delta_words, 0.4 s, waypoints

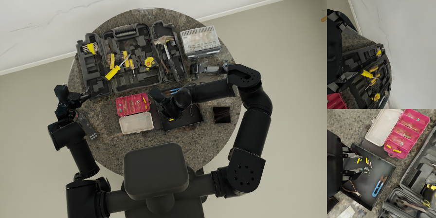R 36 1193 71, -1 100 0, 71 1 70, 39. L -407 1126 196, 9 59 80, 99 -2 -10, 107. Camera 1270, 0 100 7, 100 0 0

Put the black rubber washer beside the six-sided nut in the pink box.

R right 49 down 19 near 4 ccw 11 open 1
